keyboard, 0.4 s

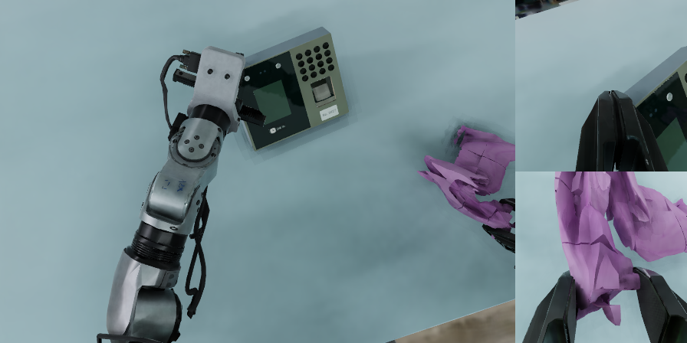R 324 780 83, -58 68 45, 63 2 77, 37. L -26 729 285, 29 41 86, 95 1 -32, 0. Camera 847, 0 98 18, 100 0 0

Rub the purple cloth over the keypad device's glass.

R> a3 r1 x37
